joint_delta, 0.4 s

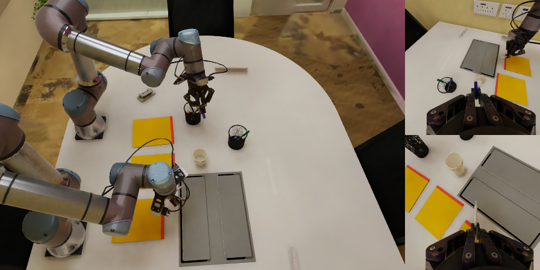R joints 82 -91 123 -121 -82 137, 433 -167 123, -2 15 -99, 59 -80 -13, 7. L joints 73 -82 97 -120 -112 -127, 585 143 283, 13 -41 -90, -95 -31 0, 10. Camera 547 -559 1142, 3 56 -83, 100 -6 0

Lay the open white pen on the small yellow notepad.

R442385703393429753493 L500500500500500500490
